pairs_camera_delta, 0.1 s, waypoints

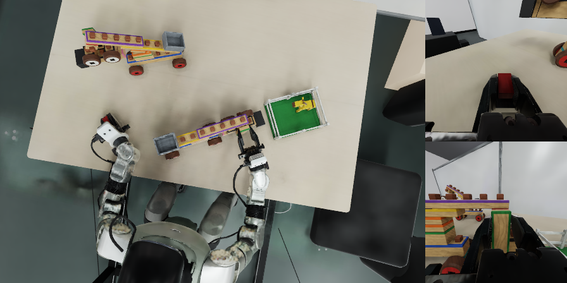R 101 -34 803, -31 -93 -20, 95 -32 2, 31. L -377 -81 894, -60 -74 31, 79 -62 5, 20. Camera 935, 0 -7 -100

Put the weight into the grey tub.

R: position x=+0 y=-1 z=+0 rotation rx=-0.4 ry=-0.4 rz=-0.1 grip=-31 | L: position x=+2 y=-1 z=-29 rotation rx=+0.0 ry=-0.1 rz=+0.0 grip=-20
